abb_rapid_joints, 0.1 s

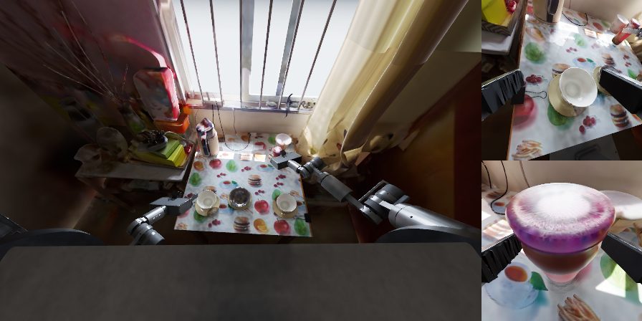R joints 128 -67 -127 -44 14 16 22, 764 -254 91, 82 28 -50, 33 -94 0, 96. L joints 107 94 -70 -106 26 46 -36, 424 276 173, 69 -32 -65, -17 -94 29, 95. Torso joints 225. Base. Camera 62 2 976, 59 -1 -81, -1 -100 0
T_ROB_R: MoveAbsJ [128.2,-67.2,-126.7,-43.9,13.5,16.3,22.1], vmax, fine, tool0;
T_ROB_R: g_MoveTo 95.6;
T_ROB_L: MoveAbsJ [107.4,94.1,-70.0,-105.6,26.0,46.2,-35.8], vmax, fine, tool0;
T_ROB_L: g_MoveTo 95.3;
Set_torso [224.6];
Set_base [0.0,0.0,0.0];

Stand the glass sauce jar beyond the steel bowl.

T_ROB_R: MoveAbsJ [128.2,-67.3,-126.7,-43.9,13.5,16.3,22.1], vmax, fine, tool0;
T_ROB_R: g_MoveTo 55.6;
T_ROB_L: g_MoveTo 96.0;
